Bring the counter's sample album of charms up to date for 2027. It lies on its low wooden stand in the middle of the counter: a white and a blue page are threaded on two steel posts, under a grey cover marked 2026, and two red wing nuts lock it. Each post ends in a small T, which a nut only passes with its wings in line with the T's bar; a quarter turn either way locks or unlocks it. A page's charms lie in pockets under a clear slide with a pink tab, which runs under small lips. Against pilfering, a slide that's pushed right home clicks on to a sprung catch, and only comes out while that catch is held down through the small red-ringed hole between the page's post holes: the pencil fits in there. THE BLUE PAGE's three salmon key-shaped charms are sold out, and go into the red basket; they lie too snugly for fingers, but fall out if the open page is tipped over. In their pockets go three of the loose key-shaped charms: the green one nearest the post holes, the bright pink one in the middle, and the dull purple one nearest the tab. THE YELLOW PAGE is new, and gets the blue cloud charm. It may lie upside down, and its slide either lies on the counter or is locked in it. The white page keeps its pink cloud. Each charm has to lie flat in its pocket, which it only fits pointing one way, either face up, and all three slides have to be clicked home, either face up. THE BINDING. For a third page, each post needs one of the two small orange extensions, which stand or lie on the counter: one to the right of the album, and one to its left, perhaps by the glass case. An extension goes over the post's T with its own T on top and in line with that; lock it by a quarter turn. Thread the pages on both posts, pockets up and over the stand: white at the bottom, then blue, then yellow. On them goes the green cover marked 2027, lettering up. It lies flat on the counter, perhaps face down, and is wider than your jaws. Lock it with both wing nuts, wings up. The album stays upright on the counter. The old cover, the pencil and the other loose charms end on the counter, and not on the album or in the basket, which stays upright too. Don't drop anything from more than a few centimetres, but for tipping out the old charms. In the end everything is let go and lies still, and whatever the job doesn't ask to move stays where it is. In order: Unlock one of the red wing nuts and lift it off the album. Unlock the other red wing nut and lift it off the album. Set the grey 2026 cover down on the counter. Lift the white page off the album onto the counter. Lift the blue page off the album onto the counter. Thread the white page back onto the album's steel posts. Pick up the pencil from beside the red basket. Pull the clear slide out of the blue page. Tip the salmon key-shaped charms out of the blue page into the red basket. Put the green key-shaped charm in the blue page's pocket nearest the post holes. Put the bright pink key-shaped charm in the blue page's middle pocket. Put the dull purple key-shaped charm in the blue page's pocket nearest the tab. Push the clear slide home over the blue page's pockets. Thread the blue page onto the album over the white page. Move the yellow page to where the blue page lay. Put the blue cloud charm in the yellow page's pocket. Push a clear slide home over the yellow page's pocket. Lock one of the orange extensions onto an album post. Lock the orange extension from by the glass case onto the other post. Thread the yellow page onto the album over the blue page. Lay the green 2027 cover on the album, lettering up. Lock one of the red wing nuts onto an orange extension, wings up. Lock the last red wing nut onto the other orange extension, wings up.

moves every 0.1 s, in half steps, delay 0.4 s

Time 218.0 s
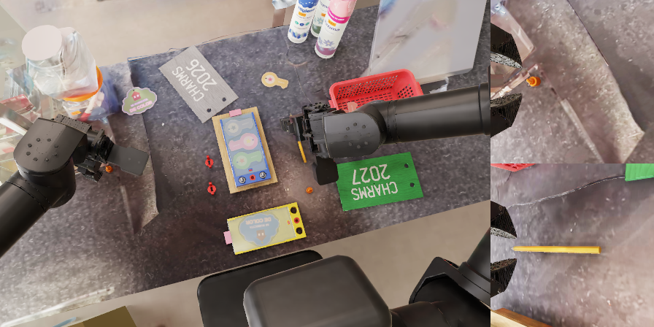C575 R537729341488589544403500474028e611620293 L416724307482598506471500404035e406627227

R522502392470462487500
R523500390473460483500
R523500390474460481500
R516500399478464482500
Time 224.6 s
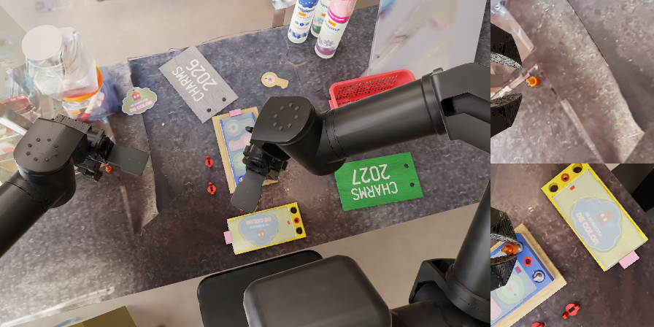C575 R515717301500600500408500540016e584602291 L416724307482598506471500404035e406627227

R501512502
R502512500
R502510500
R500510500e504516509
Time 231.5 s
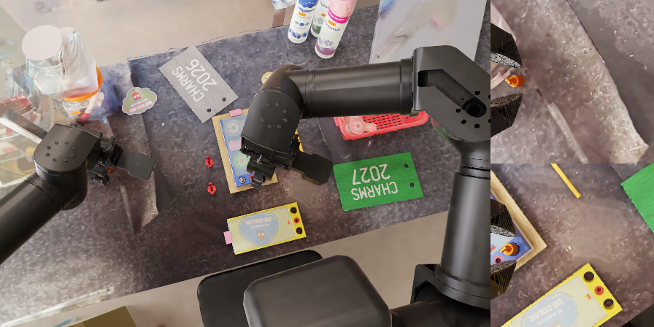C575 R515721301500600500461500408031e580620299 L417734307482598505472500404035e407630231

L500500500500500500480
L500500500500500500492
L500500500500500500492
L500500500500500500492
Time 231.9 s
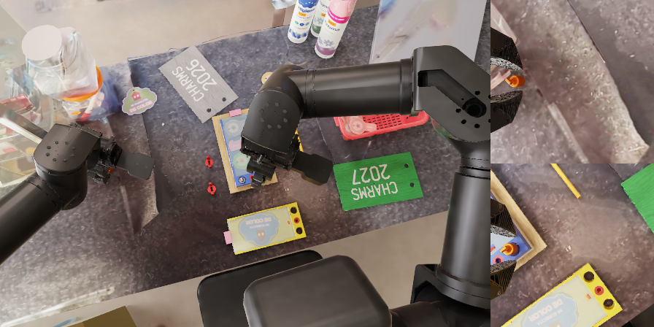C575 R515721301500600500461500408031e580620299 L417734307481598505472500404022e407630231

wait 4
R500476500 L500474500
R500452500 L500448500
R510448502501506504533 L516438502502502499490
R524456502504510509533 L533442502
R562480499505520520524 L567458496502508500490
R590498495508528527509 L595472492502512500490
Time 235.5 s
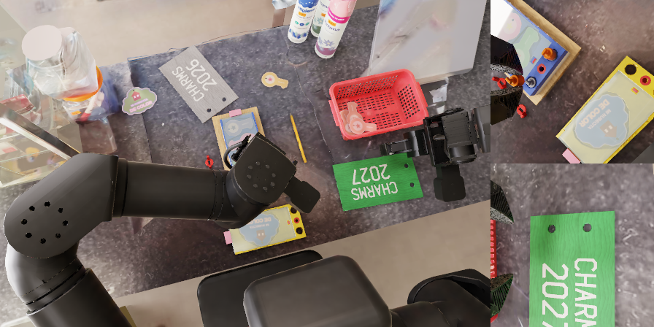C575 R601728320496598521401500483063e654645252 L503715298484598511443500418016e444618263

hold
hold
L500504498
L500506498
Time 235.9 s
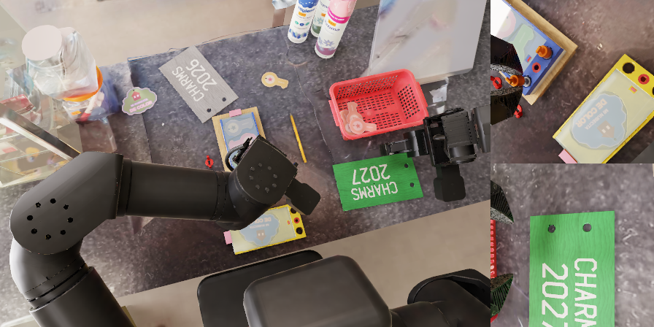C575 R601728320496598521401500483063e654645252 L503716298484598511442500418016e445619264

L500508498
L500510500
L500512500
L500512498e493516502
L500510500e493518502
L502510499
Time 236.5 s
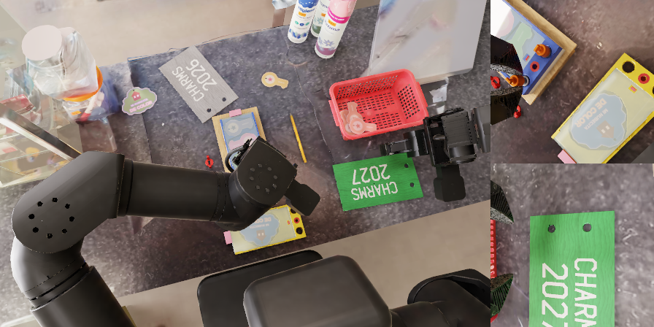C575 R601728320496598521401500483063e654645252 L503718297484598511442500418016e445620264

L502504499
L500504498
L500504498
L500504498
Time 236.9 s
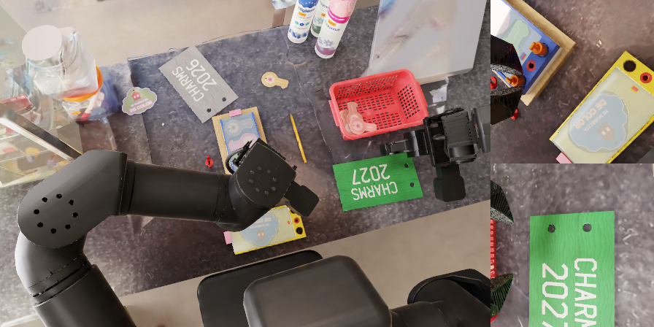C575 R601728320496598521401500483063e654645252 L503720298484598511442500418016e444622265

L500504498
L500504498
L500504498
L500504498
L500504498
L500504498
L500504498
L500504498
L500504498
L500504498499516498490
L500502498499532498490
L499502498500538500490
L499502498500540500490
L499502498500540500490
L499502498500540500490
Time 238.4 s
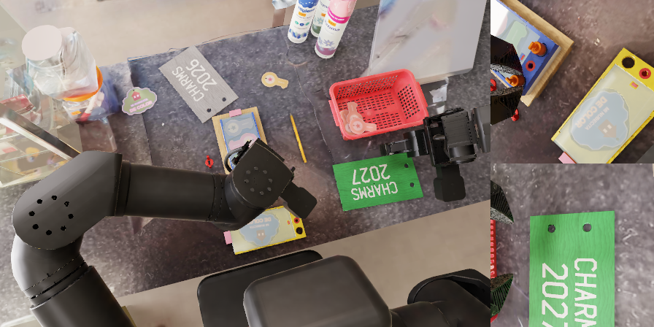C575 R601728320496598521401500483063e654645252 L503720298485598512436500423016e443622264

L499502498500540500490
L499502498500538500490
L498502500500538500490
L498502500498540500490
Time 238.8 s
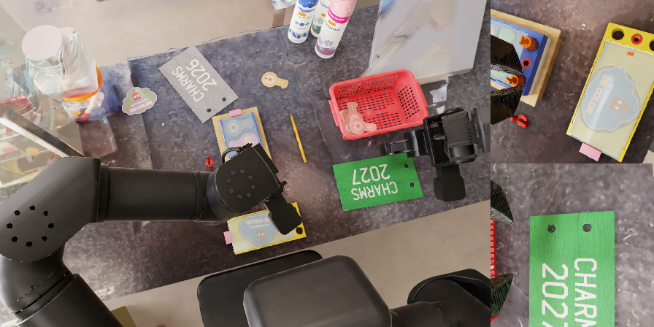C575 R601728320496598521401500483063e654645252 L503720297489598516416500445016e438619260

L498502500498540500490
L498502500500538500490
L496502499500538500490
L496502499498538500490
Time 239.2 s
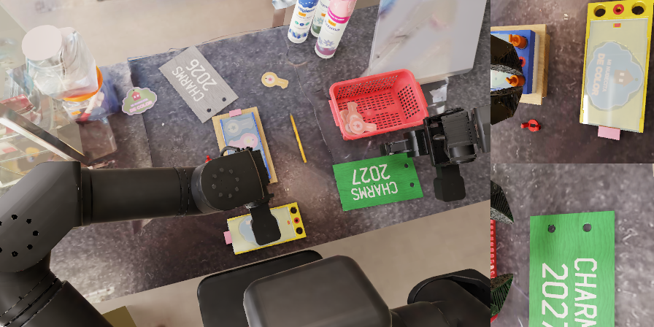C575 R601728320496598521401500483063e654645252 L503720297494598519404500472016e434618257

L496502499498538501490
L496502499500538502490
L496502499500538500490e498506501
L496500499500540500490e498508501
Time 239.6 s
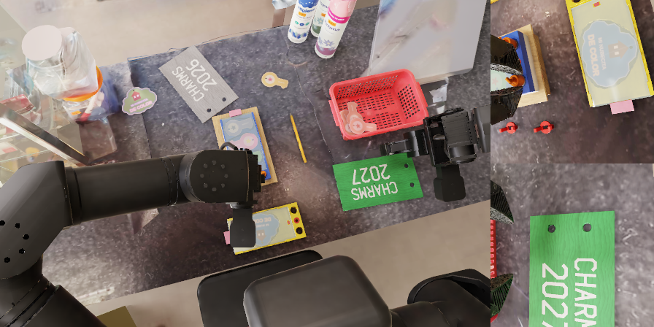C575 R601728320496598521401500483063e654645252 L503720297501598520400500502016e432617255

L498502500498538500490
L498502501498538501490
L498500501500532502490
L500500500500526500490
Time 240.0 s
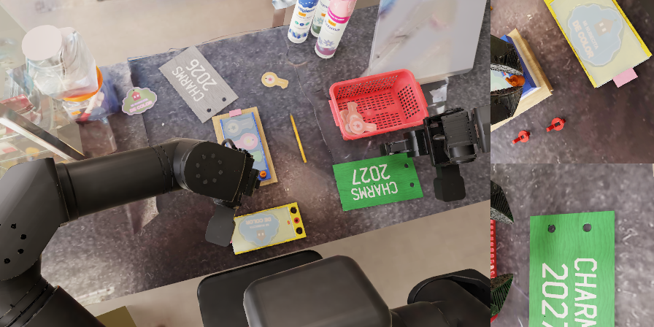C575 R601728320496598521401500483063e654645252 L503720297506598519405500531016e432617255

L500502500500514500490
hold
hold
hold
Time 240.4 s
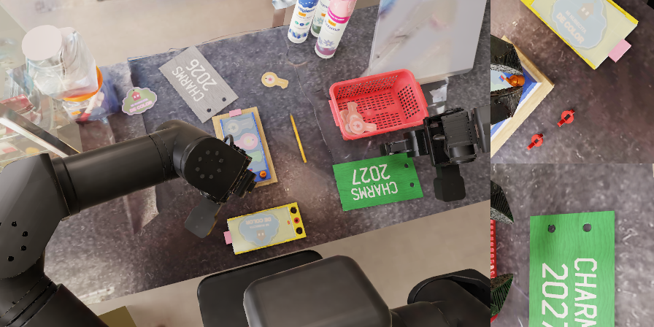C575 R601728320496598521401500483063e654645252 L502720297510598516416500555016e433617256

L500502500500500500517
L499500498500500500517
L498500500500500500514
L500500500500500500506
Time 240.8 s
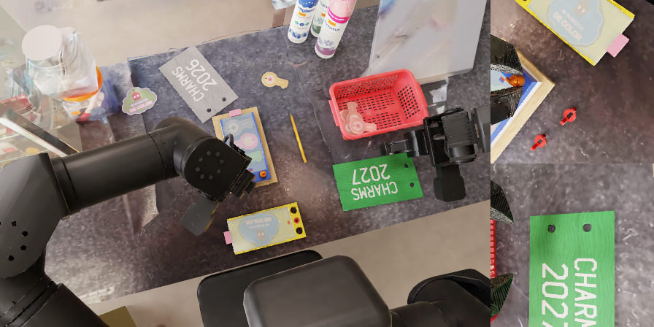C575 R601728320496598521401500483063e654645252 L502720297511598516418500558016e433618256

hold
hold
hold
hold
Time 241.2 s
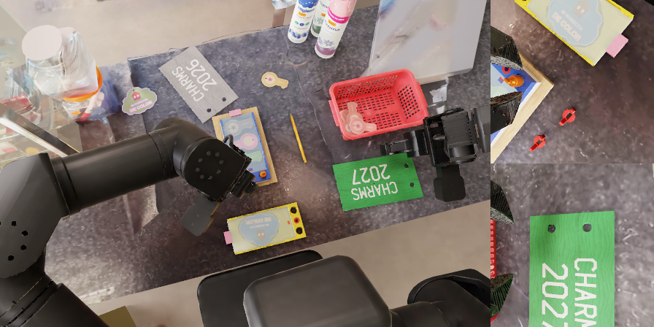C575 R601728320496598521401500483063e654645252 L502720297511598516418500558030e433618256

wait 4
L500476502
L500452500
L503448503502490500540
L504458499501480502540
L507486487498460501540
L511508478496444501536
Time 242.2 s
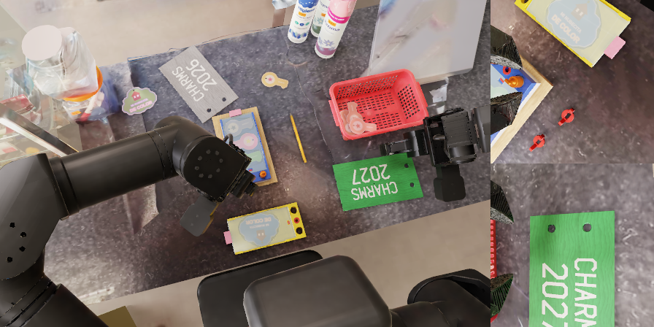C575 R601728320496598521401500483063e654645252 L502718296511598515418501558031e433616256

L511520470493438502525
L514522466493434502515
L514522466493434502506
L515522464494436501500
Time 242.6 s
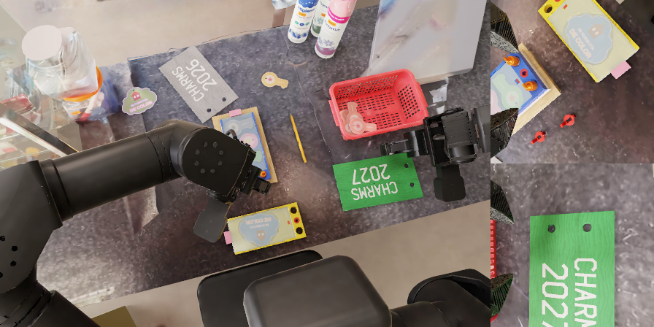C575 R601728320496598521401500483063e654645252 L504711296507598516407501537074e434611253

L519520465496436499500
L521518466494436499500
L523518466494436499500
L524518469495436497500e530546538
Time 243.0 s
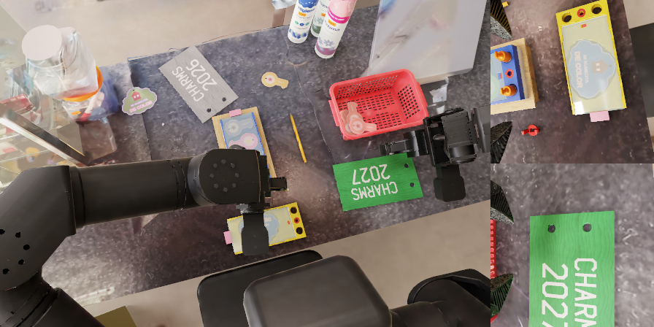C575 R601728320496598521401500483063e654645252 L507715290499599513401501486095e437611255

L525518465495436495500e527562542
L527520463496436493500
L529518466498436493500
L531518466498434493500
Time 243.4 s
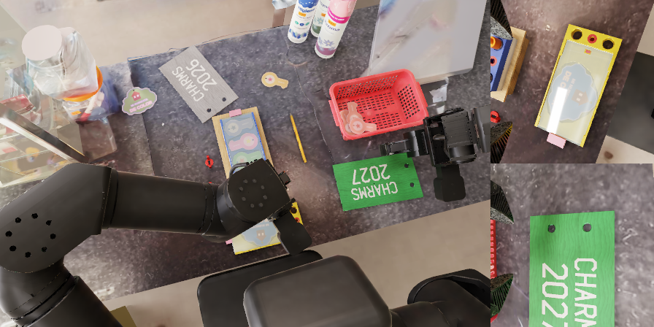C575 R601728320496598521401500483063e654645252 L510719285494599508421500439095e443615260

L535518465496436491500
L535518465495434488500
L528512478500424492500e535436498
L531508473500412492500e529410491
